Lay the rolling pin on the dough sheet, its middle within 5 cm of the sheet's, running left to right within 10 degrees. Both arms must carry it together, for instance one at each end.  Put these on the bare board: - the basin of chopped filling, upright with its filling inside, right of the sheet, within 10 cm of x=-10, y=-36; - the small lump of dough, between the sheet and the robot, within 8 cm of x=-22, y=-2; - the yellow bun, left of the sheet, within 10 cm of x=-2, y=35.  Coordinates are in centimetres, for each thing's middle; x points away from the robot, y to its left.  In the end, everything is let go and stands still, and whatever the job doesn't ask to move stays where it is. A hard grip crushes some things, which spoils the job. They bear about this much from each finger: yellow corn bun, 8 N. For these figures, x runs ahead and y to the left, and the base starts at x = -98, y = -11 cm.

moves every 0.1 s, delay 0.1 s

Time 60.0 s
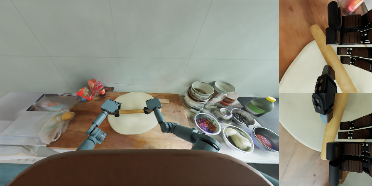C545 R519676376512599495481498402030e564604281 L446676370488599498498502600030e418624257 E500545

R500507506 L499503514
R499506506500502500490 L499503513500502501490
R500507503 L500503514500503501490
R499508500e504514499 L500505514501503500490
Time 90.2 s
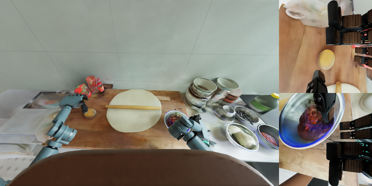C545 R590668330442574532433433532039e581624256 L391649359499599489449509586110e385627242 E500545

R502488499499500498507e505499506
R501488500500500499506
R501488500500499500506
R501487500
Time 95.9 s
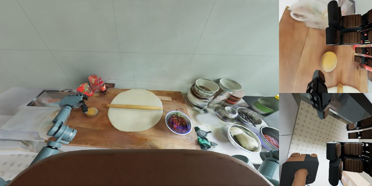C545 R683657217498600506523495597073e612629250 L390649358499599489449509586110e385627241 E500545

B492495521
B492495521
B492494521
B492494521
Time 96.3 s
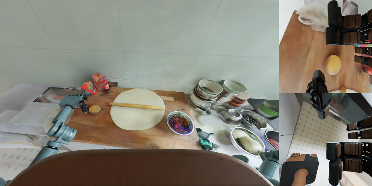C545 R681656219498600506523495597073e610628252 L388648360499599489449509586110e383626244 E500545

B491494520
B491495520
B491495520
B492495521
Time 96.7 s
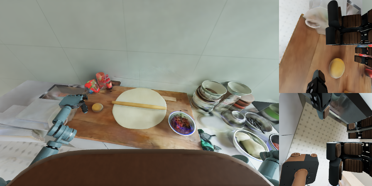C545 R682657214498600506525495597073e612629249 L392648361498599489451509587110e385627245 E500545

B492495521
B492495521
B492495521
B491495521
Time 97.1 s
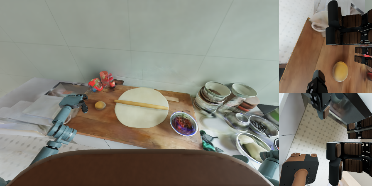C545 R684657215498600506524495597073e613629249 L393649360498599489450509586110e386627243 E500545

B491495521
B491495521
B492495521
B492494520
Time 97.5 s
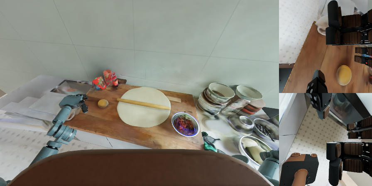C545 R685657211498600506524495597073e614629245 L393649355498599489450509586110e387627239 E500545

B492494520
B491494520
B491495521
B491495521
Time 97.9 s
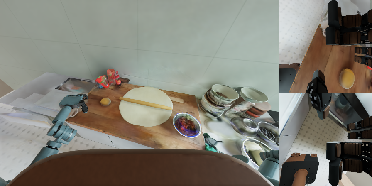C545 R683653221498600506522495597073e612625253 L390645360499599489449509585110e385624244 E500545

B492495521
B492495521
B492495521
B491495521
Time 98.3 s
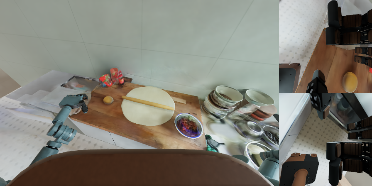C545 R682657214498600506524495597073e611629248 L391649360498599489451509586110e384628244 E500545

B491495521
B491495521
B491495521
B492495521
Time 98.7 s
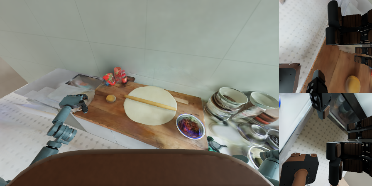C545 R684657210498600506524495597073e613629244 L392648354498599489450509586110e386627237 E500545

B492495521
B492495520
B491495521
B491495521
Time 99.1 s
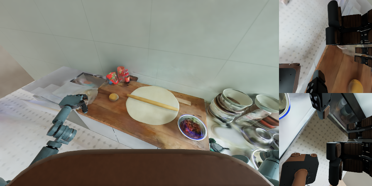C545 R684658215498600506523495597073e612629249 L392649359498599489450509586110e386628242 E500545

B491495521
B491495521
B492495521
B492495520
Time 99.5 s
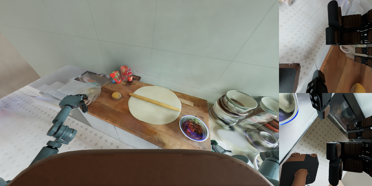C545 R681653212498600506523495597073e610625246 L389645355498599489450509586110e383623238 E500545

B492495520
B491495521
B491495521
B491495521
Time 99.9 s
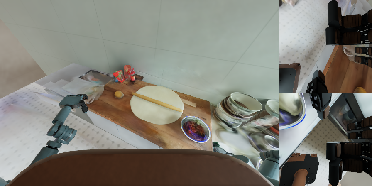C545 R682656215498600506524495597073e611628249 L391648360498599489450509586110e384626244 E500545

B491495521
B491495521
B491495521
B492495521
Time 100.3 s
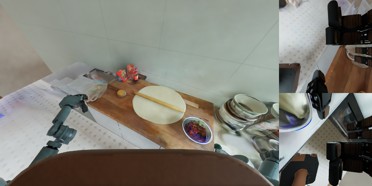C545 R686656218498600506524495597073e615628252 L394648362498599489450509586110e388626245 E500545

B492495520
B492495520
B491495520
B491496521
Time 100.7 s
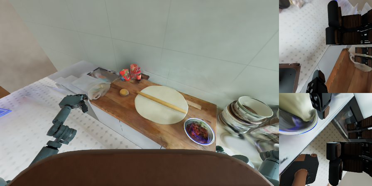C545 R682658216498600506524495597073e611630250 L390650360498599489450509586110e384628243 E500545

B491496521
B491495521
B491495521
B491495521
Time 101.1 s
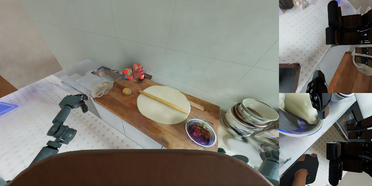C546 R685658215498600506523495597073e614630248 L393650357498599489449509586110e387628241 E500545

B492495521
B492495521
B492495521
B491496521
